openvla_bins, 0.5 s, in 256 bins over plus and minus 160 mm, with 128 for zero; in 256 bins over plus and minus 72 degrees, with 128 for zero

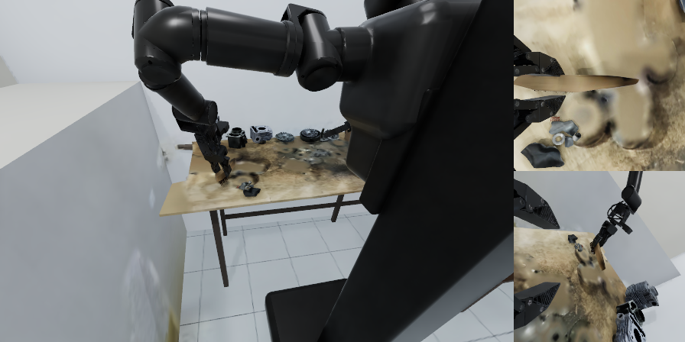R 331 -172 923, -93 37 5, 4 -3 100, 84. L -150 13 875, 10 62 78, 96 16 -25, 30. Camera 555, 0 -83 -55

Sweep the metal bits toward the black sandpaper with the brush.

128 128 128 128 128 128 211 111 131 139 119 130 132 64
